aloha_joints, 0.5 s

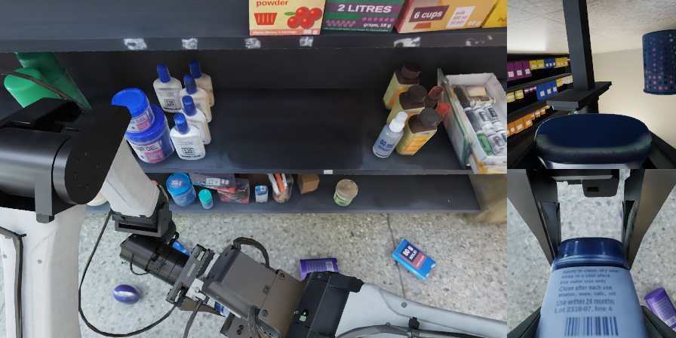R joints 62 82 33 -19 3 -3, 138 15 22, 22 31 -92, 90 -44 7, 58. L joints -8 137 49 -49 68 -35, 158 51 -28, -40 -88 -26, 89 -44 10, 58. Camera 54 4 554, 53 0 -85, 0 -100 0
[-0.134, 2.389, 0.853, -0.847, 1.182, -0.612, 0.59, 1.091, 1.424, 0.574, -0.330, 0.049, -0.053, 0.59]

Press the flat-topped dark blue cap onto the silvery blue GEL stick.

[-0.166, 2.377, 0.866, -1.039, 1.317, -0.611, 0.17, 1.090, 1.480, 0.556, -0.211, 0.049, -0.083, 0.17]
